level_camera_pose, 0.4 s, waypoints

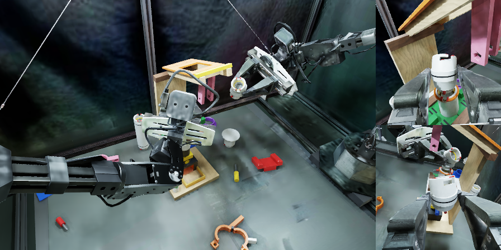R 137 368 549, -84 15 -53, -55 -22 81, 36. L -4 375 487, 15 -1 99, 98 11 -15, 36. Camera 633, 1 67 74, 100 -1 0
R534592387416515447445478581036 L499594372515499599598511485036

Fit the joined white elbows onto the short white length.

R534592387416515447445477581000 L498595372515499599598510486000
